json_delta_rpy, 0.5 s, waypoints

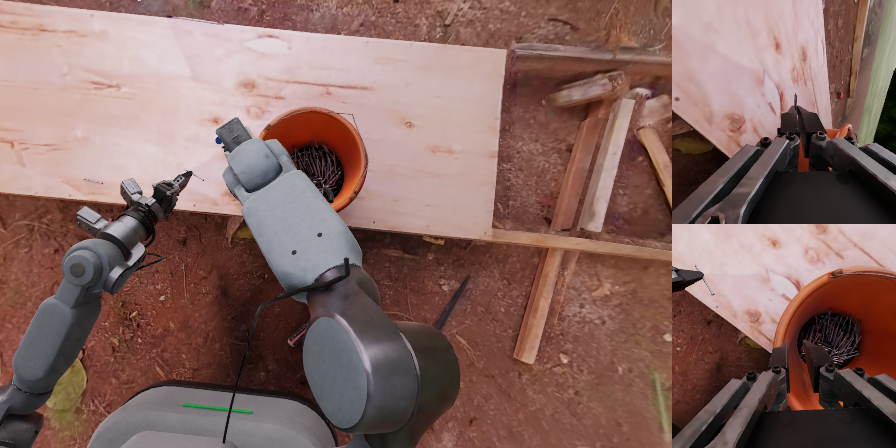R 575 -60 234, 18 16 -97, 65 -76 -1, 16. L 559 115 159, 71 -28 -65, 58 -29 76, 4. Camera 418 -228 1166, 7 0 -100, 11 -99 0

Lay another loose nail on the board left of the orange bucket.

{"right": {"position": {"x": -4.5, "y": -75.9, "z": -7.4}, "rotation": {"roll": -3.5, "pitch": -4.5, "yaw": -28.9}, "grip": 0.17}, "left": {"position": {"x": -18.2, "y": 100.2, "z": -81.4}, "rotation": {"roll": 9.8, "pitch": 27.1, "yaw": 15.4}, "grip": 0.00}}
